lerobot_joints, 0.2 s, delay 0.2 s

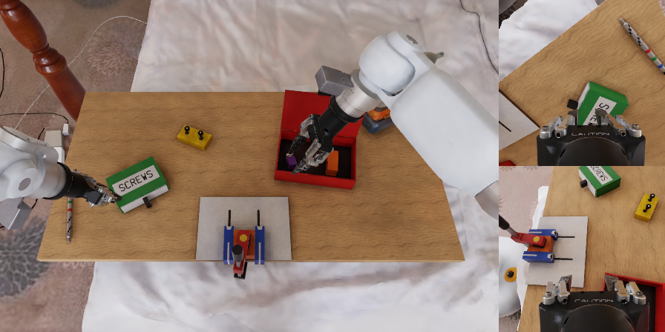R joints 33 60 -61 59 33 -22 -85, 572 -76 281, -16 46 -87, 99 13 -11, 56. L joints -92 -42 146 -104 71 -33 -16, 487 322 237, 31 -22 -93, 51 86 -3, 30. Camera 147 -7 987, 50 3 -87, 6 -100 -1
{"right_j1.pos": 33.2, "right_j2.pos": 59.8, "right_j3.pos": -61.4, "right_j4.pos": 59.4, "right_j5.pos": 33.3, "right_j6.pos": -22.0, "right_j7.pos": -84.9, "right_grip.pos": 55, "left_j1.pos": -91.7, "left_j2.pos": -41.9, "left_j3.pos": 145.9, "left_j4.pos": -104.0, "left_j5.pos": 71.5, "left_j6.pos": -33.2, "left_j7.pos": -15.7, "left_grip.pos": 30}

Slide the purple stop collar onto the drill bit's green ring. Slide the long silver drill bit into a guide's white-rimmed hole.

{"right_j1.pos": 35.0, "right_j2.pos": 68.8, "right_j3.pos": -69.3, "right_j4.pos": 48.8, "right_j5.pos": 28.8, "right_j6.pos": -15.0, "right_j7.pos": -83.7, "right_grip.pos": 55, "left_j1.pos": -91.7, "left_j2.pos": -42.5, "left_j3.pos": 148.8, "left_j4.pos": -102.2, "left_j5.pos": 61.4, "left_j6.pos": -33.2, "left_j7.pos": -7.6, "left_grip.pos": 30}
